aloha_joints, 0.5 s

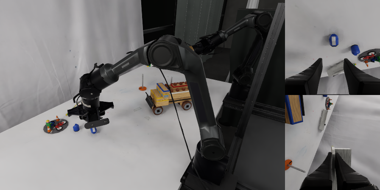R joints 29 84 -41 -39 -22 -63, 343 -55 233, 71 63 -32, 16 30 94, 5. L joints 20 115 -75 -39 42 -100, 448 351 88, 44 -29 -85, 57 82 2, 41. Camera -47 715 497, 50 -73 -47, -83 -56 0
[0.351, 2.013, -1.310, -0.684, 0.741, -1.753, 0.41, 0.503, 1.461, -0.709, -0.684, -0.382, -1.106, 0.05]

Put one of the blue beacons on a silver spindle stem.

[0.352, 2.054, -1.283, -0.714, 0.682, -1.726, 0.43, 0.503, 1.461, -0.709, -0.684, -0.382, -1.106, 0.00]
